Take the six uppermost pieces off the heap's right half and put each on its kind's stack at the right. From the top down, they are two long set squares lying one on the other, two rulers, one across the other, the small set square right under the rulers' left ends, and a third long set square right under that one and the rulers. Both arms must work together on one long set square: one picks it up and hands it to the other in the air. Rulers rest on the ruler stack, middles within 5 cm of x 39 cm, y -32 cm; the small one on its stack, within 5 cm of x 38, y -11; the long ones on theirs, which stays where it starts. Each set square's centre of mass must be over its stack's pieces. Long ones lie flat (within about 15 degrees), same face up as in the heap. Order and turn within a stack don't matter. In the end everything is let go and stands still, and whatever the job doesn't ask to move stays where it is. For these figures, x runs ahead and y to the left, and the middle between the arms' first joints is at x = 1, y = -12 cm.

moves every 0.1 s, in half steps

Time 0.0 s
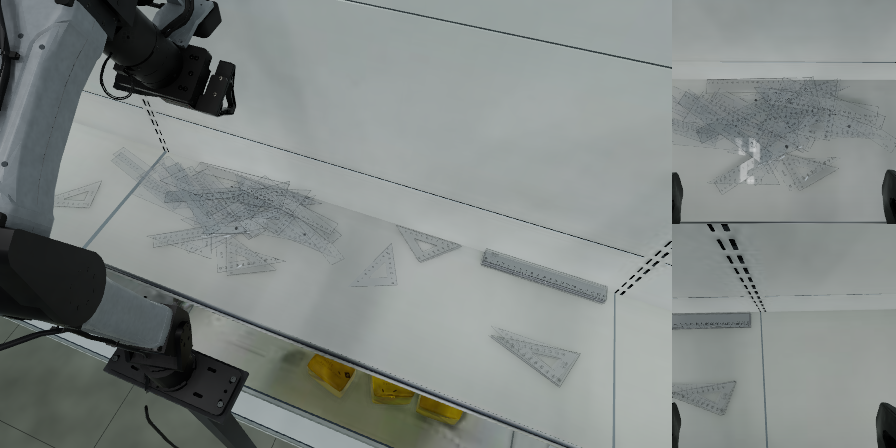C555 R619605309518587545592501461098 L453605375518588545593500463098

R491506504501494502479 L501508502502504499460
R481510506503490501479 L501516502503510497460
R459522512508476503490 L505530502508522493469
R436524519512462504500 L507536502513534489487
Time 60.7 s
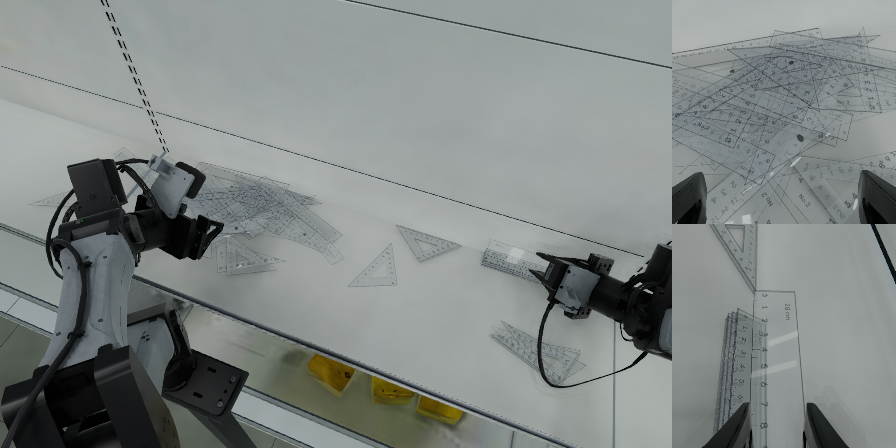C555 R583670348442540571531430564028 L444657363539565565586499449075

R503514507
R502510506
R502502506
R503494507
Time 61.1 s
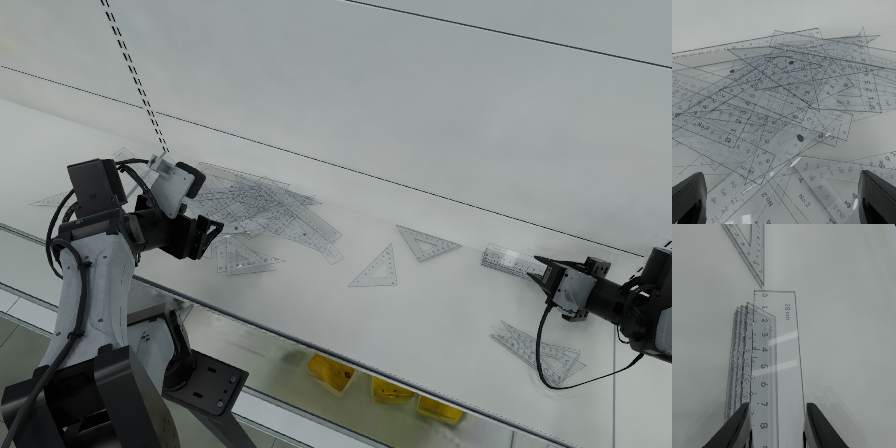C555 R583672348442540571531430565028 L444657363539565565586499449075

R503494507
R503494507
R503492507
R503492507
R503494507
R503494507
R503494507
R502494506
R501496504
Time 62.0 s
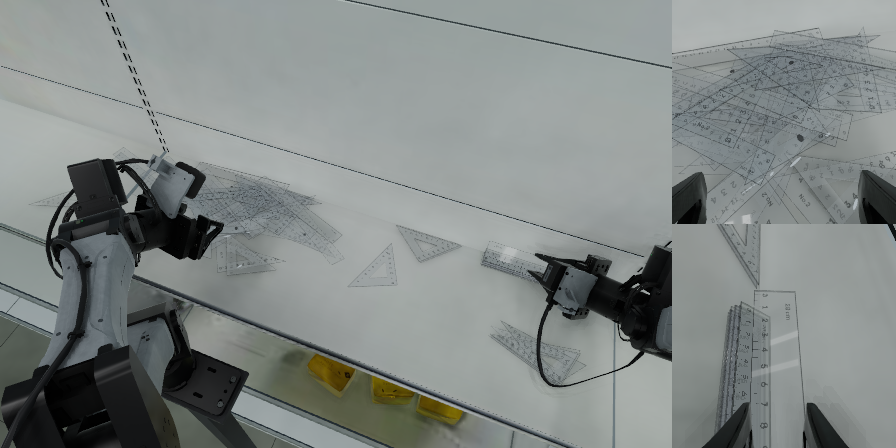C555 R584671348442539571530429564028 L444657363539565565586499449075

R501498502
hold
hold
hold
R499500498500500500514
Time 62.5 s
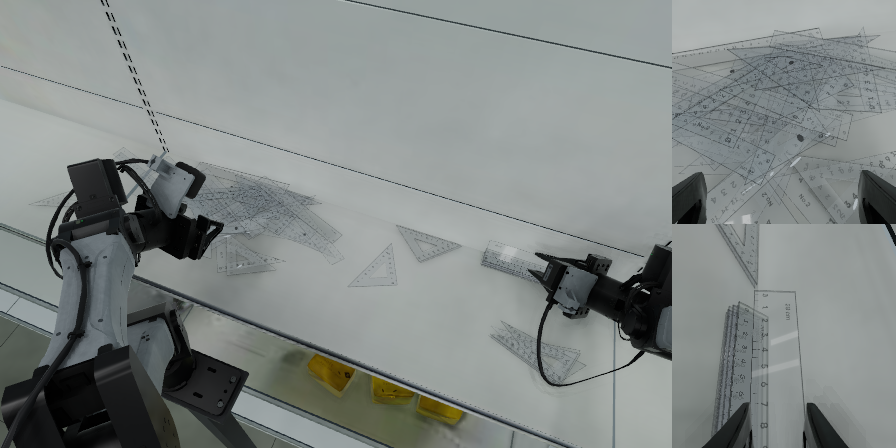C555 R584671349442539571530429564030 L444657363539565565586499449075

R500500500500500500507
hold
hold
hold
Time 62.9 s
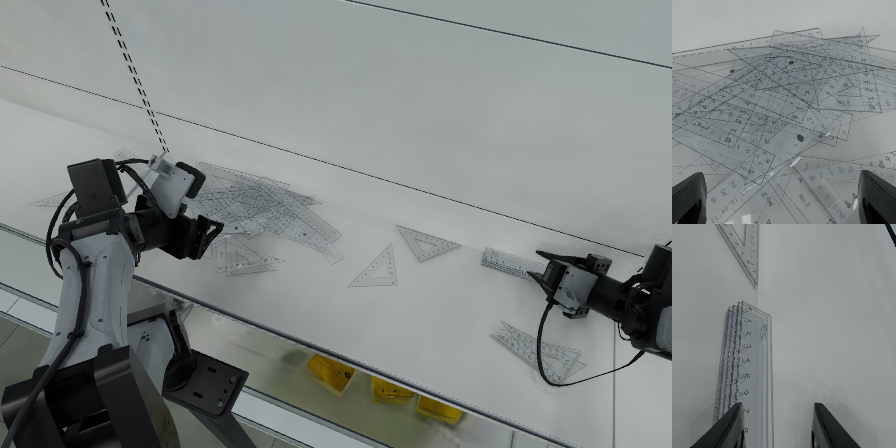C555 R584671349442539571530429564035 L444657363539565565586499449075

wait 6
R493464481
R485428463
R475418465
R468434474507500495500
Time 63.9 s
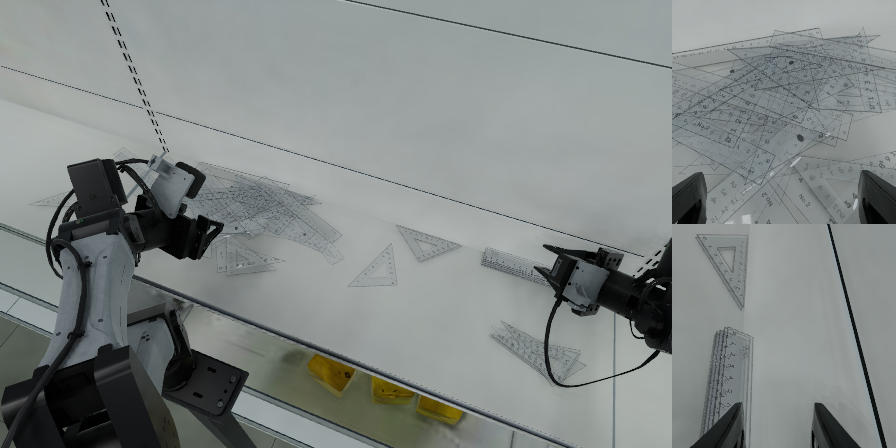C555 R583661346442538572529427562035 L444657363539565565586499449075

R443474480493504503500
R421488484481506507500
R423488490480508508500
R430494502476516510500
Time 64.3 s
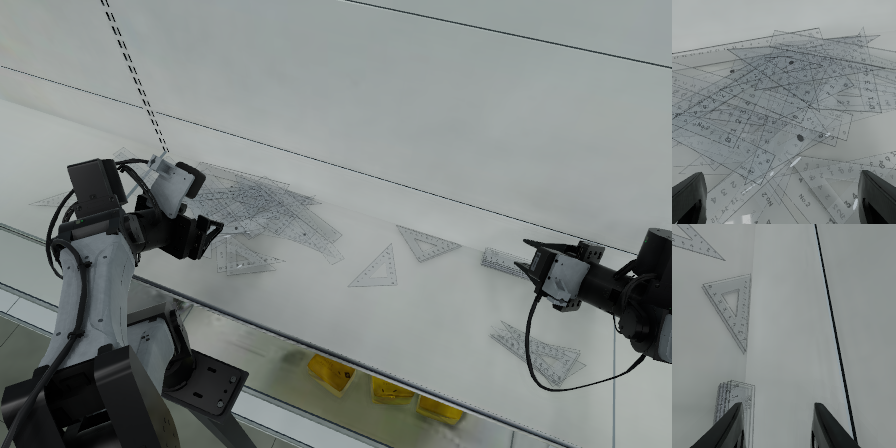C555 R572656345440539570529429564035 L444657363539565565586499449075

R429504511470520510500
R422510516464522512500
R453502517475522508500
R455492528478524509500
